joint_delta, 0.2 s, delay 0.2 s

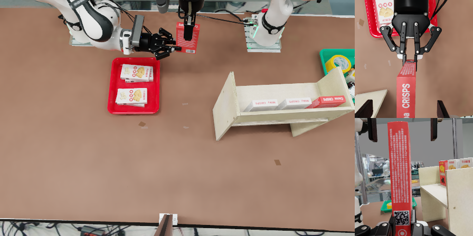R joints 33 -1 13 -143 137 120 -149, 323 21 336, 11 99 1, 99 -11 -10, 22. L joints -11 10 -47 -85 4 88 38, 335 56 445, -7 0 -100, -99 9 7, 89. Camera 866 21 1045, -32 0 -95, -2 100 1

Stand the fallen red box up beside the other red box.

R500500500500500500500499 L500499500498500501500496
